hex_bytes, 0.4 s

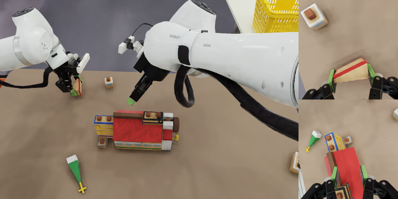R -49 606 494, -51 86 -9, 31 28 91, 49. L -296 751 664, 26 96 -3, -14 1 -99, 64. Camera 778, 0 78 62, 100 0 0

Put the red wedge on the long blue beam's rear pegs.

8368C37E08F08C29996F595982261E861846757BBE
